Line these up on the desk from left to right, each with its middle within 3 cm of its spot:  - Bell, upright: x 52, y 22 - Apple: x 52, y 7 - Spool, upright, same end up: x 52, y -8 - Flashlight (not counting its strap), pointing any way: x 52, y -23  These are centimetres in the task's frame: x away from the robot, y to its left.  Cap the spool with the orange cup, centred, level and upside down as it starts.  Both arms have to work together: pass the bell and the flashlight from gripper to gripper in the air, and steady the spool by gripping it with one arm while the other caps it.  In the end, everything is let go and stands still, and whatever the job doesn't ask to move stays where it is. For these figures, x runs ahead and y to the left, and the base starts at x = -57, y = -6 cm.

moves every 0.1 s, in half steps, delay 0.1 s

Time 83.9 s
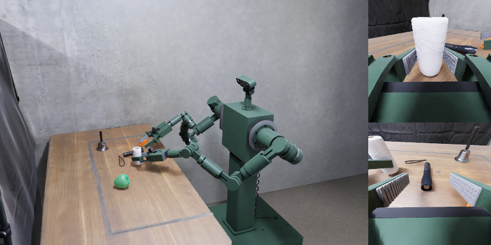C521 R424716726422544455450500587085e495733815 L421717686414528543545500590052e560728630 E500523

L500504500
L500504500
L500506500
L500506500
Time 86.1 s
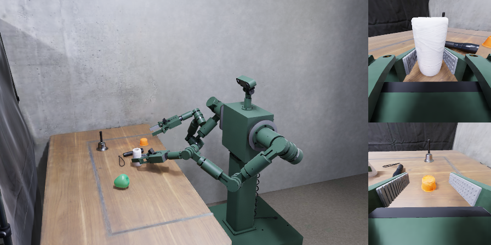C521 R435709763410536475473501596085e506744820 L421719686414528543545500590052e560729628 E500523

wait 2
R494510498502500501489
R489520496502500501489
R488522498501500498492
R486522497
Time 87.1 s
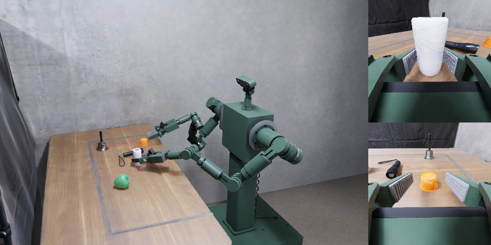C521 R430716761410536475473500596072e511746825 L421719686414528543545500590052e560729628 E500523

R486524497
R484520498
R480516497
R484512496
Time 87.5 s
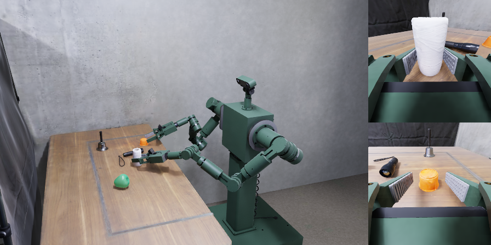C521 R426720760410536475473500596072e513748828 L421719686414528543545500590052e560729628 E500523

R486510497
R484512496
R484512496
R488508498
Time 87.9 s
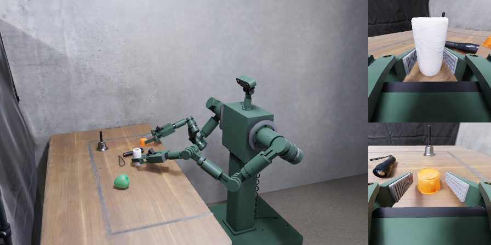C521 R423723759410536475473500596072e513748829 L421719686414528543545500590052e560729628 E500523

R492506499
R492506499
R494504500498500499469
R498502499498500499469
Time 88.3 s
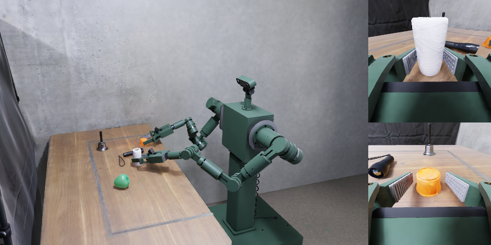C521 R421724759410536475473500596068e513748830 L421719686414528543545500590052e560729628 E500523

R500500500500502500478
R500500500500500500494
R500500500500500500494
R500500500500500500494
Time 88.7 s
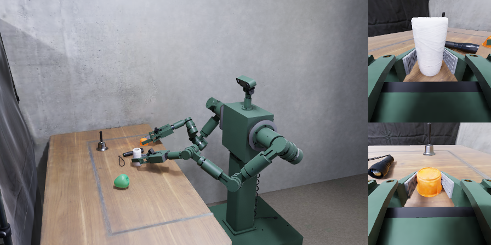C521 R421724759410536475473500596048e513748829 L421719686414528543545500590052e560729628 E500523

R501488498500500500504
R500476500
R501478498
R500478500
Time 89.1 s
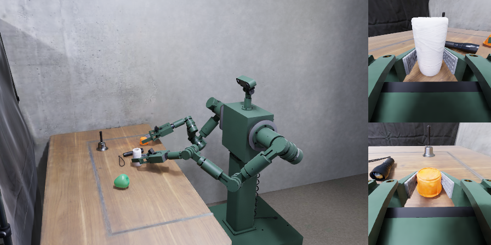C521 R421721759410536475474500596048e511747827 L421719686414528543545500590052e560729628 E500523

R500474500
R499480497
R499490497
hold
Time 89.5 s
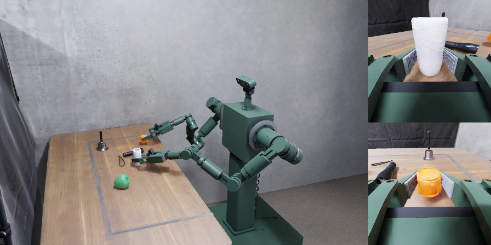C521 R421717759410536475474500596048e508745825 L421719686414528543545500590052e560729628 E500523

hold
hold
R492486476499494502500e490494492
R477452414499478508500e468478466
R466410354497464514500e444458440
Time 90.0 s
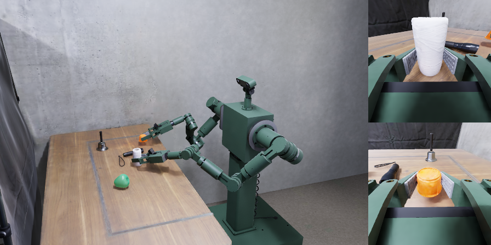C521 R419714753411534471469500595048e506743823 L421719686414528543545500589052e560729628 E500523

R472382331494460515500e433440428
R487380349494464515500e442438433
R496416404496476511500e465458457
R500466466497492503500e487484484
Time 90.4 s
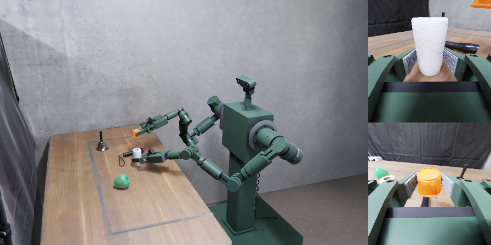C521 R415692721419524446444498583048e495733811 L421719686414528543545500589052e560729628 E500523

R500494496
hold
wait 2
R502504477503496499500e497494490
R507518419507484494500e491480467
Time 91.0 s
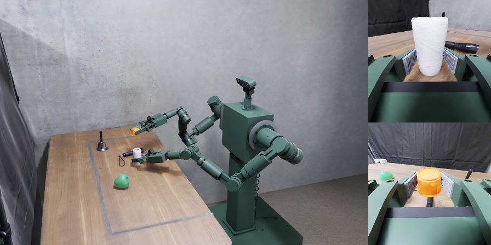C521 R415690717421523444442498581048e493730807 L421719686414528543545500590052e560729628 E500523

R519532362509472488500e485466443
R532532343509468486500e487458433
R535524363509472488500e489458438
R526514414505482493500e493470461
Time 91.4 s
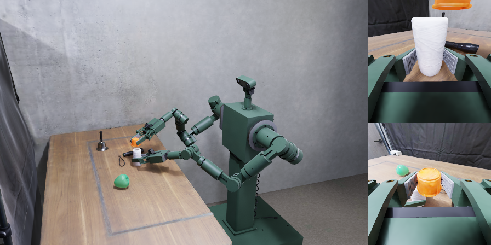C521 R420696689436534431427499568048e491724797 L421719686414528543545500589052e560729628 E500523

R510504468501494498500e499490487
R502500494
hold
hold
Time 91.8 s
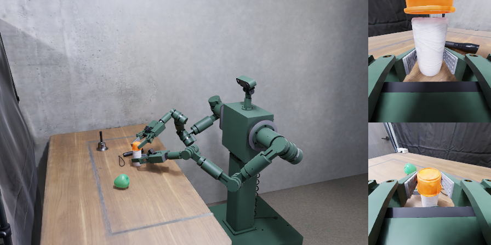C521 R422697681440536428423500564048e490721793 L421719686414528543545500590052e560729628 E500523

hold
R497500501
R497500503
R499502502
R500504500e491492514
Re490490515
R497502503
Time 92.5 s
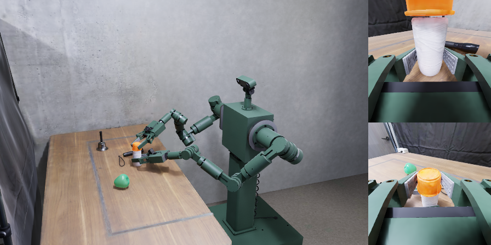C521 R422698681440536428423500564048e489720794 L421719686414528543545500590052e560729628 E500523

R499504502
R500506500
R500504500
R500504500
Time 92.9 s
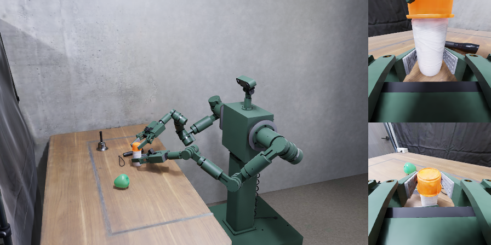C521 R422699681440536428423500564048e489720795 L421719686414528543545500590052e560729628 E500523

R500504500
R500504500e495494509
R498504499e494494510
R497506501
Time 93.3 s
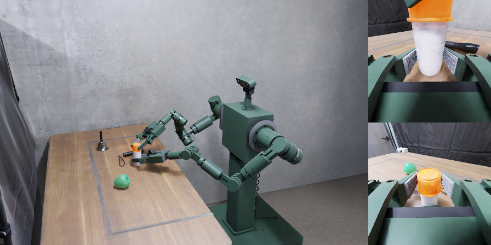C521 R422699681440535428423500564048e489720796 L421719686414528543545500590052e560729628 E500523

R499506502
hold
hold
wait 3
R500500500500500500516
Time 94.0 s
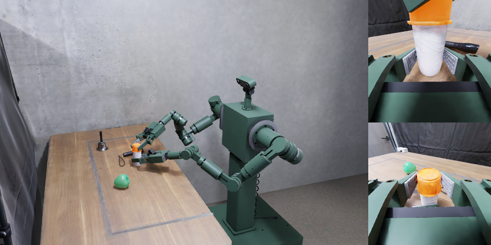C521 R422700681440535428423500564048e489721797 L421719686414528543545500589052e560729628 E500523

R500498500500500500516
R500498500500500500524 L500500500500500500518
R500498500500500500514 L500500500500500500518
R500498500500500500509 L500500500500500500515
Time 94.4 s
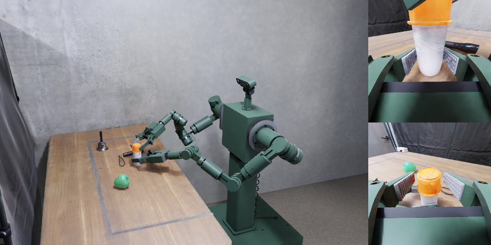C521 R422700681440536428423500564069e489721797 L421719686414528543545500590059e560729628 E500523

L500500500500500500505
hold
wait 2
R505494504 L510492497500500500510
R509488510 L518486492500500500510
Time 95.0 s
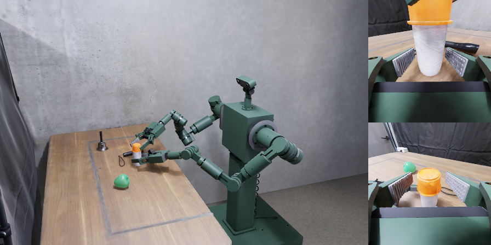C521 R422700681440536428423500564073e488720797 L421719686414528543545500590068e561729628 E500523

R510484512 L519486490500500500508
R508486512 L518488492
R508486512500500500513 L518486492500500500510
R510484512500500500513 L519486490500500500510
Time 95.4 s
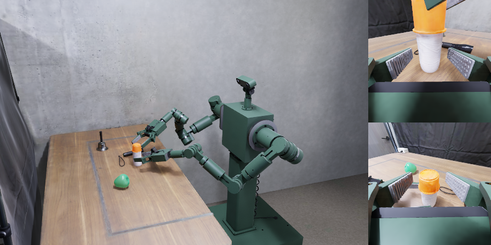C521 R424697684440536428423500564074e488720798 L425716684414528543545500590076e562730626 E500523

R510484512500500500510 L519486490500500500508
R509486510 L518488492
R509486510 L518486492
R510484512 L519486490
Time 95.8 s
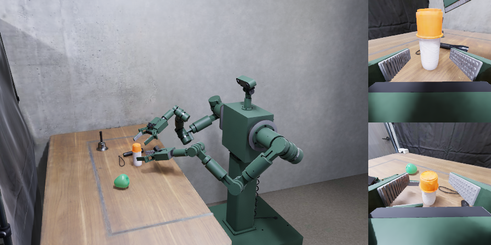C521 R426694686440536428423500564084e487719798 L429713682414528543544500590083e563732625 E500523

R512484513 L521486491
R509486510 L518488492
R505492504 L508494497
hold
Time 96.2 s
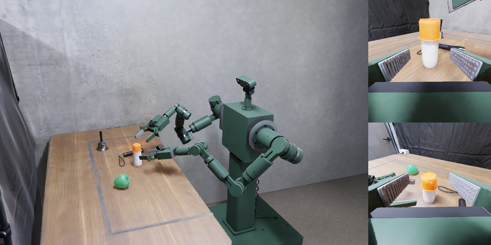C521 R428691689440536428423500564084e486718799 L433710680414528543544500590083e564733623 E500523

hold
hold
L480498428499488497500e498496489
L450492267497458492500e495484464
L452484161497438490500e492476448
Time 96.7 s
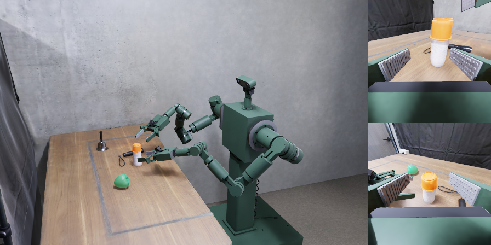C521 R428691689440536428423500564084e486718799 L429710664411530534536500593083e564732621 E500523

L483482230500452494500e494480459
L498490392501482498500e497490484
L499496485
hold
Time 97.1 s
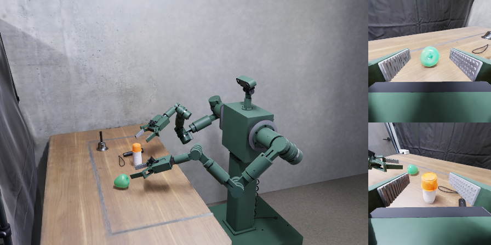C521 R429691689440536428423500564084e486718799 L425708621406534509510500600083e563729614 E500523

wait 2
L491508501
L482516502
L480518501
L482516502
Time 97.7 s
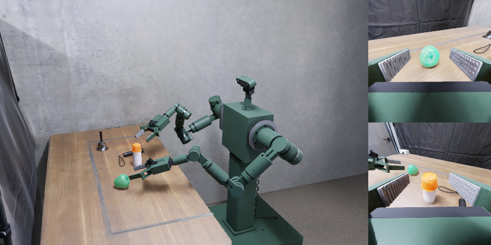C521 R429691689441536428423500564084e486718799 L423710621406534509510500600083e562729615 E500523

L481516504
L480518503
L480518501
L482518502
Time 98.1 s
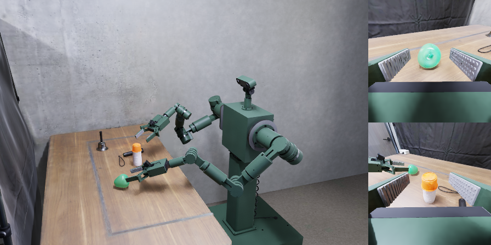C521 R429691689441536428423500564084e486718799 L419714622406534509510500600083e562728615 E500523

L480518503
L480518503
L480516501
L485514501
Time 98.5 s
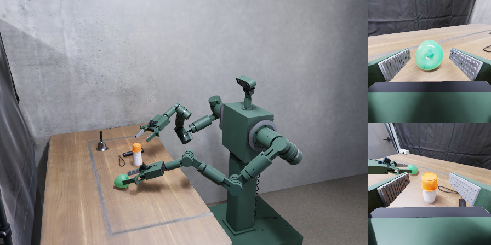C521 R429691689441536428423500564084e486718799 L414718622406534509510500600083e561727616 E500523

L485514501
L482514502
L484512502
L487512501
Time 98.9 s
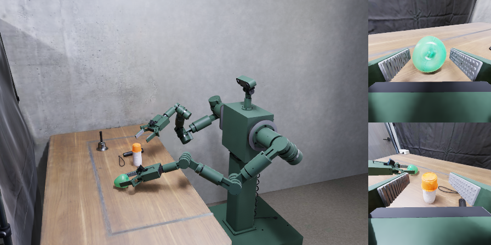C521 R429691689441536428423500564084e486718799 L410721623406534509510500600083e560725617 E500523

L489510500
L491508501
L491508501
L496504500500500500471
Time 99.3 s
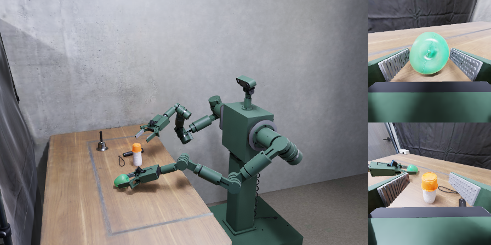C521 R429691689441536428423500564084e486718799 L408723623406534509510500600083e559724617 E500523

L500500500500500500471
L500500500500500500478
L500500500498500499486
L500500500500500500486
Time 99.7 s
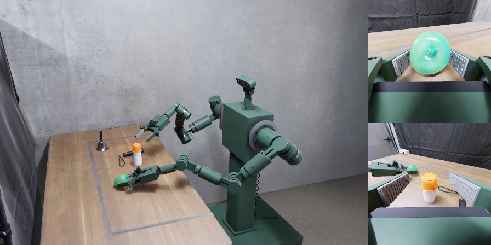C521 R429691689441536428423500564084e486718799 L408723623406534509510500600068e559724617 E500523

L500500500500500500486
L500488500
L500476500
L500478500
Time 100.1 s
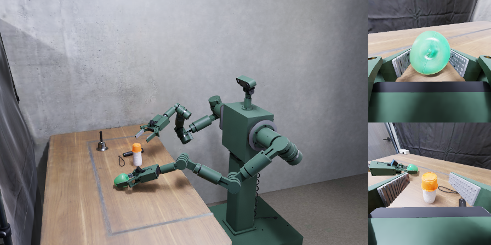C521 R429691689441536428423500564084e486718799 L408722623407534509510500600068e558723617 E500523

L500478500
L500474500
L500480500
L500492500
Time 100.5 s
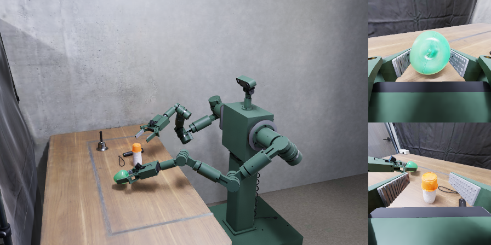C521 R429691689441536428423500564084e486718799 L408717623407534509510500600068e557721617 E500523

hold
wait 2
L508502512500502500490e503506503
L532506544501510498490e515526510
L562512579501518498490e528546515
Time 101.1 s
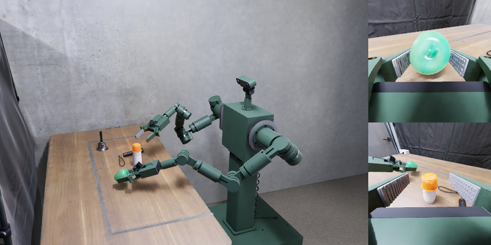C521 R429691689441536428423500564084e486718799 L410716626407535511512500599068e558723617 E500523

L584512599500524500490e540560519
L593510598500526500490e543558521
L585504580502522501490e538548519
L556502549502514501490e525530512
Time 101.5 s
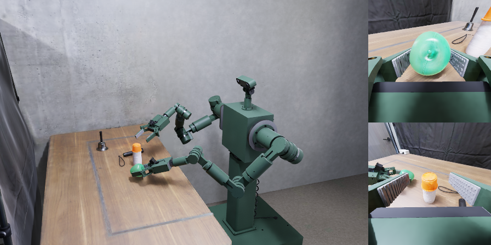C521 R429691689441536428423500564084e486718799 L428718646410535527529500596068e565733621 E500523

L521502519e511512504
L503502503
L500500500
hold
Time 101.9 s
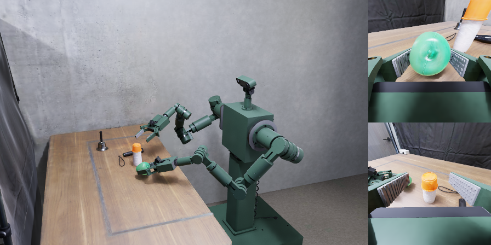C521 R429691689441536428423500564084e486718799 L433718650411534531533499594068e568737622 E500523

hold
L500512500
L500524500
L502518501
L502510501
L500508500
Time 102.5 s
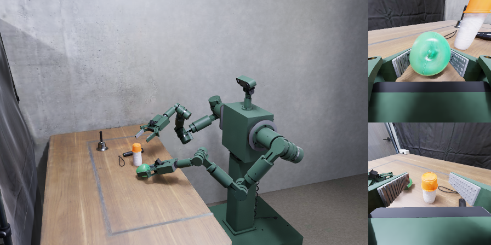C521 R429691689441536428423500564084e486718799 L433721650411534531533499594068e570738623 E500523

L500508500
L500508500
L501504498497500501516
L501500498498500499516
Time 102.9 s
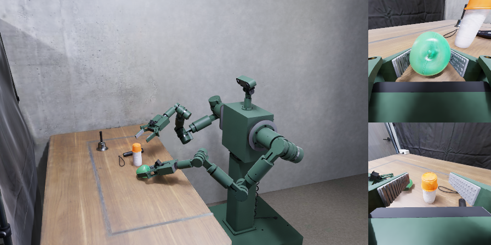C521 R429691689441536428423500564084e486718799 L433723650411534531533500594068e570739623 E500523

L500500500500500500514
L498498499502500501506
L500500500
hold
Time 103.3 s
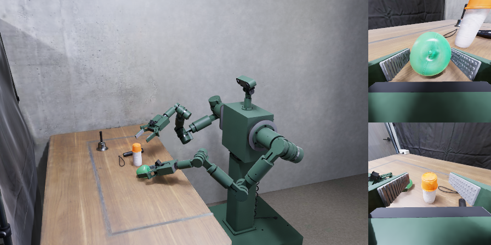C521 R429691689441536428423500564084e486718799 L433723650411534531533500594081e570739622 E500523

hold
L508492497
L517484494
L517482494
L515484495
